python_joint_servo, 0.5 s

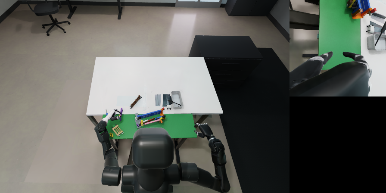R joints 12 -50 -31 -33 -14 5 43, 313 -375 171, 38 42 -82, 91 -2 41, 22, tips 2 92 166, 2 134 185, -10 96 122, -27 101 119, -48 106 117. L joints -29 16 26 -5 35 20 -65, 489 216 116, 13 -84 -52, 99 12 6, 20, tips -4 104 163, -3 145 171, 7 110 114, 24 113 115, 42 111 114. Camera -88 40 1249, 56 -3 -83, -4 -100 1
right.servo_j([0.205, -0.878, -0.546, -0.577, -0.248, 0.092, 0.748])
right.gripper.move(0.022)
right.move_thumb(0.002, 0.092, 0.166)
right.move_index(0.002, 0.134, 0.185)
right.move_middle(-0.010, 0.096, 0.122)
right.move_ring(-0.027, 0.101, 0.119)
right.move_little(-0.048, 0.106, 0.117)
left.servo_j([-0.501, 0.274, 0.445, -0.082, 0.613, 0.351, -1.142])
left.gripper.move(0.020)
left.move_thumb(-0.004, 0.104, 0.163)
left.move_index(-0.003, 0.145, 0.171)
left.move_middle(0.007, 0.110, 0.114)
left.move_ring(0.024, 0.113, 0.115)
left.move_little(0.042, 0.111, 0.114)

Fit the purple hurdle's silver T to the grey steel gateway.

right.servo_j([0.193, -0.861, -0.560, -0.576, -0.256, 0.083, 0.776])
right.gripper.move(0.027)
right.move_index(0.002, 0.133, 0.185)
left.servo_j([-0.516, 0.357, 0.487, 0.158, 0.470, 0.387, -1.117])
left.gripper.move(0.026)
left.move_thumb(-0.004, 0.105, 0.163)
